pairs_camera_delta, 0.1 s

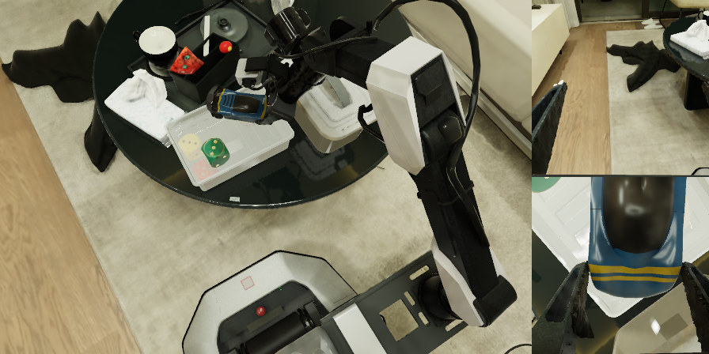R 3 -150 692, -47 25 85, 14 -93 35, 63. L -287 365 371, -50 -80 33, 87 -45 21, 101. Camera 742, 0 -36 -93

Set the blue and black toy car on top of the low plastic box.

R: position x=-13 y=+16 z=+25 rotation rx=-1.0 ry=-2.5 rz=-5.0 grip=-41
